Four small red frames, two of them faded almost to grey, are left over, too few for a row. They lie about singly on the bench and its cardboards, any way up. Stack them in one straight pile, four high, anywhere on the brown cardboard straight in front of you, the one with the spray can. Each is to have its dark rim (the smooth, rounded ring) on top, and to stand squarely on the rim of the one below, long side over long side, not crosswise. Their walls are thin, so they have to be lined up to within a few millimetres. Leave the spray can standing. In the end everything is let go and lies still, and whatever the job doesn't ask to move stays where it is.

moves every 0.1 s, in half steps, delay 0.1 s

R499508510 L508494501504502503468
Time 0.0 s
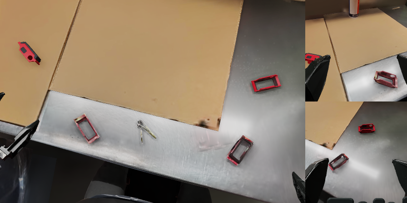C577 R571637255479558579598507521082e558635193 L441640281557528578582495442082e437643210

R499514520 L519488504509502507468
R499518526500500498500 L527482505511504511481
R499520526e507498505 L529480504512504513500
R499522526497498496500e506496503 L529482504511504511500
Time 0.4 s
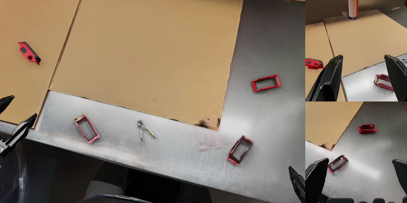C577 R571640258480558579598507520082e558636194 L444638281557527578581500441050e437644210

R494518529 L529482504511504511500
R495510523 L519488504509502507500
R497510521 L521488503509504507500
R499512522 L525488505511504509500e501494492
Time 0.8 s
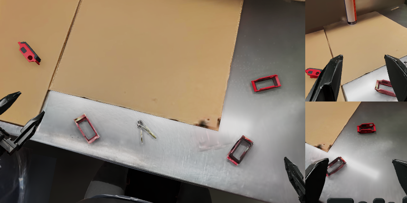C577 R570643262479559578598507521082e559636196 L448635282556525579580508440050e438644210

R500516528 L531484506514504514500e499494490
R500518528499500496500 L535484503516506514500
R501512520 L525486503511506509500
R499512520 L523490503513504510500
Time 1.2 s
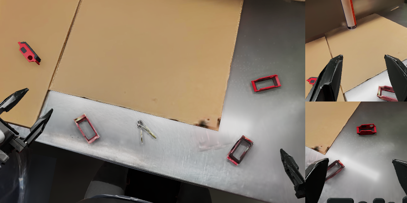C577 R570647267479560577597506521082e559637198 L453632283557522579577519439050e439644209

R501514524499498496500 L525492507516504514500
R501508520 L521494505514504512500e501494492
R499510520 L523496505514504514500e500492488
R499510524 L529498504516506516500
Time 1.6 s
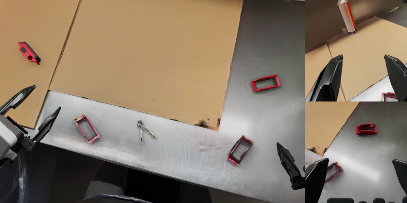C577 R570649269479561577597506522082e560638200 L456632284557520580575527439050e440645209

R501508520 L525496503516504512500
R501510520 L525498503516504514500
R499512524499498496500 L527500505518506518500
R499508520 L523500505516504516500e501496494
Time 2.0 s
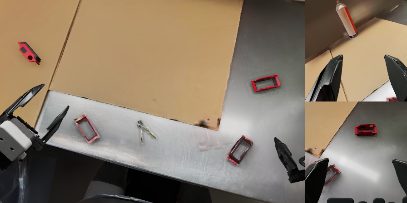C577 R570651272479561576597506522082e560639202 L460631284558517580571538441050e441645208

R499508520 L525500505518504516500e501494492
R501508524 L531500504520506517500
R501506522 L525498503516506514500
R499508522 L525500503516506516500
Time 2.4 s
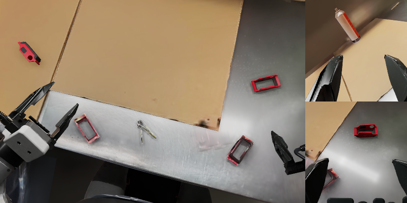C577 R569654276479562575597506522082e560640205 L464631285558514580566550444050e442645207

R497510527 L529500504518506518500
R499506522 L525500503516506514500
R499506522501498496500 L527502503518506514500
R499508526 L531500504520506515500e500500502
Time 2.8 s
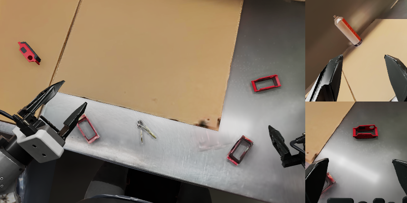C577 R569657279479563575597505522082e560640207 L468631286559512580559561447050e443646208

R499504522 L525500503516504514500e496498501
R499506522 L529500502516506516500
R497508525501498496500 L531500504520506517500
R497504523 L527500503516506514500
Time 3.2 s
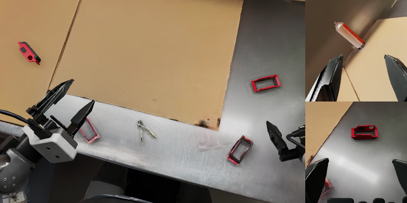C577 R569659282480563575597505523082e560641209 L472632287560509579551572453050e443646208

R499506522 L527500503516506514500
R499506526 L531500502518506516500
R499502522 L527500503516506512500
R497504525 L528500500518506514500
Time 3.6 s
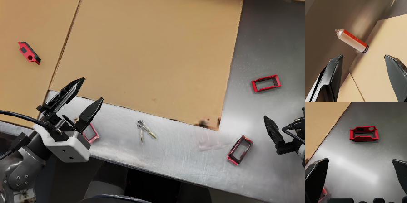C577 R569662285480564574597504523082e560641212 L475632288562507579544580459050e444647210

R497506527503498496500 L533500502520508515500
R497502525 L526498501516506512500
R497502523 L529500502518506514500
R497502525 L533498502520506515500
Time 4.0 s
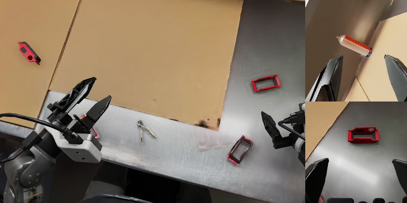C577 R569664288480565574597504523082e560642214 L480632288563504577535587466050e445649212

R499498520 L526500501516506512500
R498496518 L528500500516506514500
R499496520503498496500 L533498502520508515500e520514515
R498494518 L528498500518506512500e522514515
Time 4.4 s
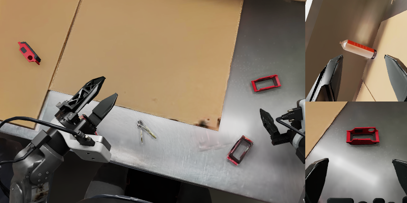C577 R569666289480565573597504523082e560642215 L483632289565503576527593474050e446650213

R496496519 L530500500516508514500
R497496521 L534502500518508518500
R496492519 L528498500516508512500
R498494518 L528498498518508514500
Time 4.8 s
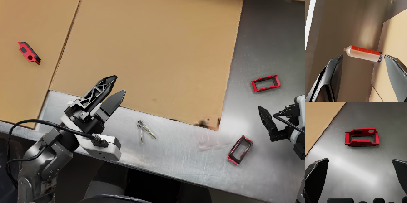C577 R569667291481565573597503523082e560643217 L488633290567501574517597484050e449652216

R497494521504496497500 L534496500520508515500
R496492519 L528498498516506514500e518510514
R496494519 L530498498518506514500
R499494520 L534498500520508515500
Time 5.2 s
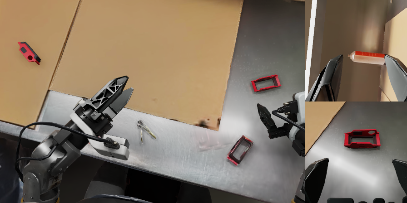C577 R568669293480566573597503524082e560643219 L491633291569499572509599492050e450653219

R498492518506498497500 L528498500516508512500
R496494519 L532498498516508512500
R497494523504498497500 L534498500520508514500
R497492521 L530496498518508512500
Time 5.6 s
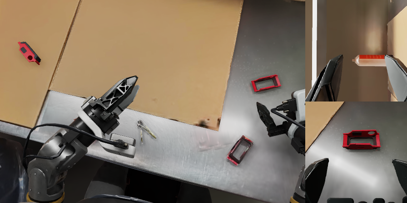C577 R568670294480566572597503524082e560643220 L495633292571499570498600503050e452654221

R498492518 L532498498518508514500
R498492516505498495500 L536496499520508515500
R498490516506498497500 L530496498516508512500
R496488517506496497500 L530498498518508512500
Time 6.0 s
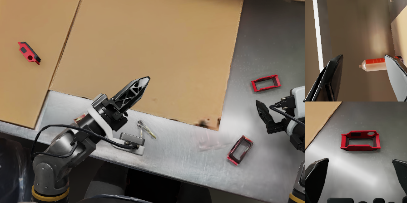C577 R569671295481567572597503523082e559643221 L499634292573499568490599512050e453655224

R496488517506498497500 L536496499520510514500
R496488517506498497500 L530496498518508512500
R498486516506498497500 L532496498518508512500
R496486517506496497500 L534498498520508515500
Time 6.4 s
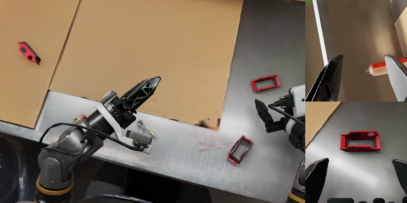C577 R568671296481567572597503523082e559643221 L503634293575498566483596522050e454656227

R496486515506496497500 L530496498516508512500
R496486517506498497500 L532498498518508512500
R498486516506498497500 L536500497522510515500
R498486516506498497500 L530500498518508512500
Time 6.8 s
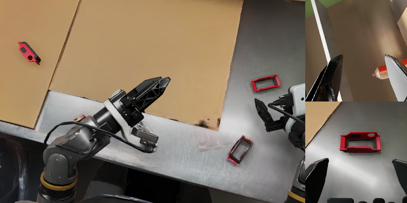C577 R568672297481567572597503524082e559643222 L507634294577499563476592532050e454656230

R498488514506498497500 L530504496518508514500
R496488517506498497500 L534504498520508515500
R496486517506496497500 L530500496518508512500
R496486517506496497500 L530504496518508514500
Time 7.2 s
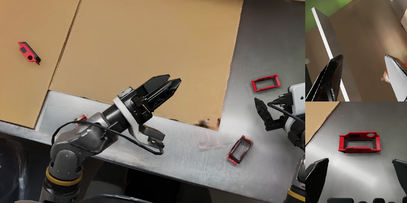C577 R568672297481567572597502524082e559643223 L511636295579499561468585542050e455656233

R496486517506496497500 L532508498522510515500
R498486516506498497500 L528504496518508514500
R496484515506498497500 L528506496518508514500
R498484514506498497500 L530506498522508515500e476492529
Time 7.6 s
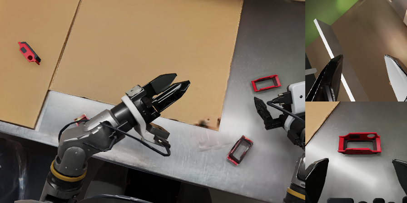C577 R568673298481567572597502524082e559643223 L514638295581501558463578550050e455656235

R496484515506498497500 L526504499518508512500e468490530
R496484513506498497500 L528504496519508510500
R497488508 L530502498519508510500
R497490506 L524502499517506510500
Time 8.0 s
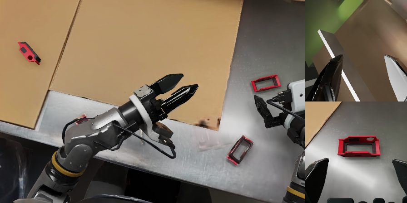C577 R568672299481566573597501524082e559643224 L519641295584503554458568561050e449653241

R499494504 L526502499517506510500e468474549
L526506501520506512500e468466561
L531508502524506515500
L530508498520506512500
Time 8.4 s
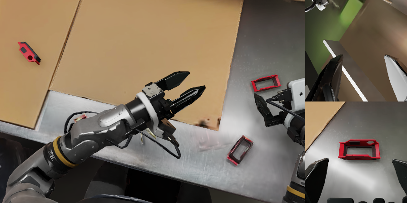C577 R568671299481566573597500525082e559643224 L522643296585505552455557569050e444649249

L520504497513504506500
L518504500513504506500
L518502502515504508500e502470544
L519502504520504512500
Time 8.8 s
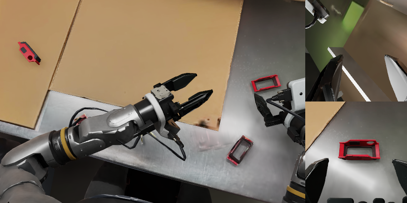C577 R568671299481566573597500525082e559643224 L526645296587507550454549574050e443645256

L518502502515504510500
L516502502513504508500
L515500504515502508500
L515498504515502506500
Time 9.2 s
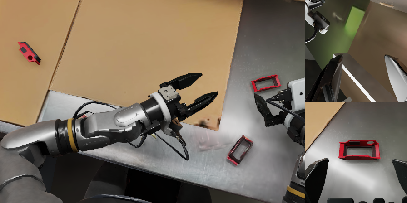C577 R568671299481566573597500525082e559643224 L528648296587509548453540579050e443640263

L513498504513502506500
L511496505513502504500
L511492505513502504500
L509490507512502502500
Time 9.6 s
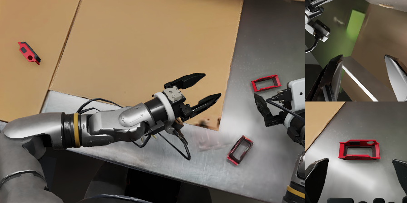C577 R568671299481566573597500525082e559643224 L530649296588511547452532582050e445637267

L507490507510502503500
L509488507510502501500
L511488507510502503500e513474524
L511488507512502502500e516472526
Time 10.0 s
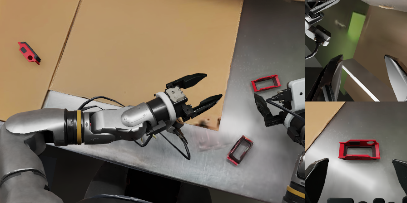C577 R568671299481566573597500525082e559643224 L531650296588512546452527584050e446635269

L511488505510502501500
L507496505508500503500
L511490507510500503500
L515486506512502502500e519476522
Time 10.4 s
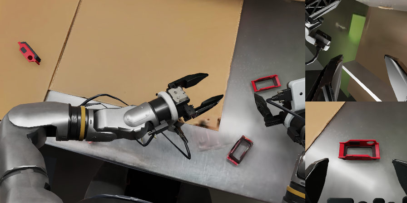C577 R568671299481566573597500525082e559643224 L532652296588514546452524584050e448633272

L513486506514504502500e519472524
L511488507510502501500
L506490503
L509484505506500497500
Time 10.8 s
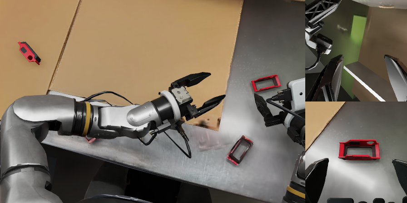C577 R568671299481566573597500525082e559643224 L533653296588515546452518586050e450630274

L507480505505500495500
L507478505505502495500
L507478505505502495500
L507480505506502497500
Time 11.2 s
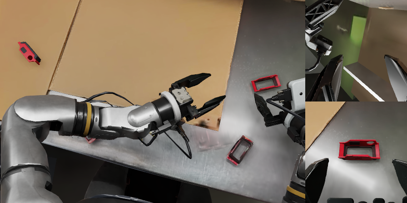C577 R568671299481566573597500525082e559643224 L533652296588514545453518586050e450630274

L505484505
L503488504
L502492502
L502494502
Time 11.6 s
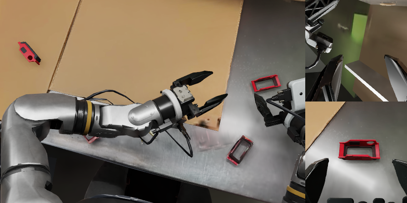C577 R568671299481566573597500525082e559643224 L534651297588513545453517587050e450629275

hold
hold
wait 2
R497508508
R494516519
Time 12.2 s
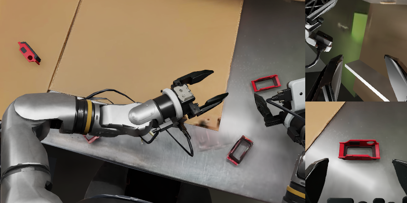C577 R568671300481565573597500525082e559643225 L534650297588513545453517587050e451629275

R495522523
R495526523
R495526523
R495526523
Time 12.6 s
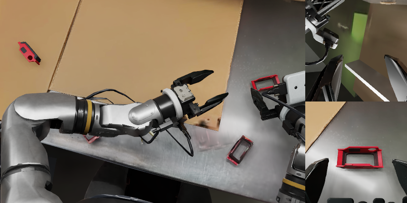C577 R567674304481565574597501525082e558643228 L534650297588513545453517587050e451629275

R496520515
R497516508498500500467
R499510506500500500467
R499506504500500500481
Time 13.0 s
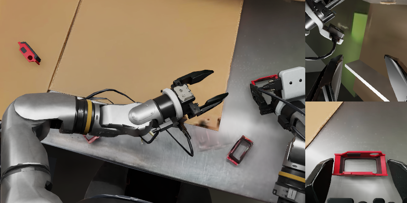C577 R566676307481565573597501524060e557643230 L534650297588513545453517587050e451629275

R498506502500500500490
R498506500498500500490
R498506498498500500490
R498498498
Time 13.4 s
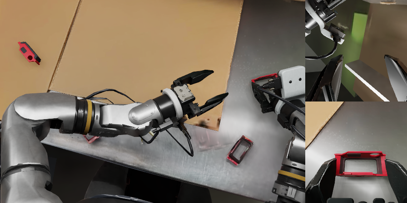C577 R566676307481565574597500524060e557643231 L534650297588513545453517587050e451629275

R498490498
R492474497495498507490
R486460498493496511490
R473454495488494520490
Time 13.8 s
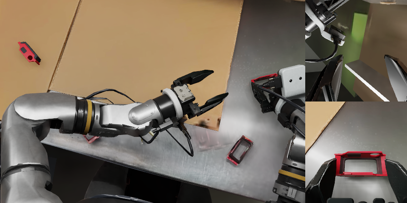C577 R565674307480567571597503524060e558642232 L534650297588513545453517587050e451629275

R461456493484492528490
R457460492480492535490
R452462490479492537490
R450464488477492537490
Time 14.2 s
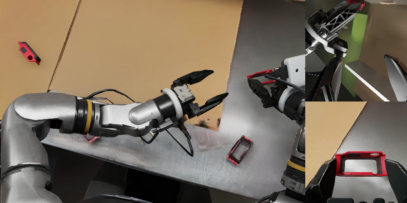C577 R558666306465569564593523527060e560638236 L534650297588513545453517587050e451629275

R452468486475492538490
R454470486475490538490
R454470486475490538490
R454468486477492537490
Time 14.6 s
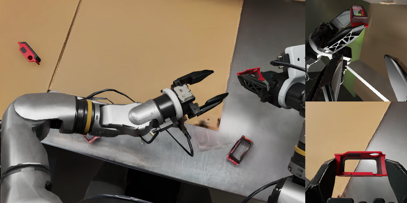C577 R551660305449568553586542528060e561634241 L534650297588513545453517587050e451629275

R452468486477492537490
R456466488476492535490
R460468489478492533490
R469476492483494526490
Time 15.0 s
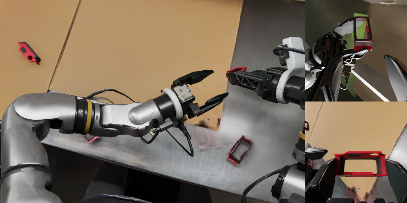C577 R543655303434562542574562525060e561630246 L534650297588513545453517587050e451629275

R479484493488498520490
R490488497493500511490
R494490499499500506490
R496492501
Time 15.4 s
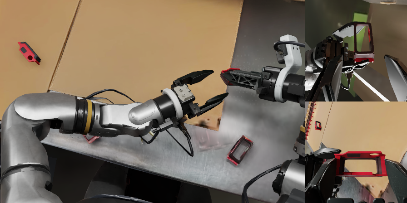C577 R540653302428559537568570521060e561628248 L534650297588513545453517587050e451629275

R498492502
R498494502
R498494500
R498494502
R500496502
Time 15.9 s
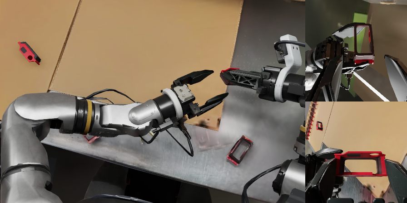C577 R540653302427558537567571521060e561628248 L534650297588513545453517587050e451629275

hold
hold
hold
L509504505502500498500
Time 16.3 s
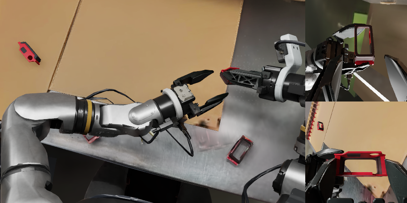C577 R540652302427557537567572521060e561628248 L534650297588513545453517587050e451630275

L519506510
L525510519504500497500
L527510519503500496500
L525510521e538494511
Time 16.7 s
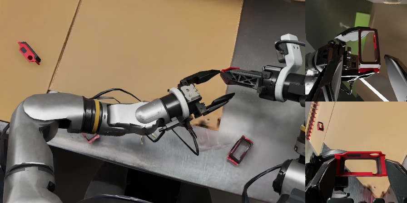C577 R540652302427557537567571521060e561628248 L539651298589511544455516588050e455630275

L523512521504500497500e540488513
L516512516
L506514511500500500465
L501508510500498500465
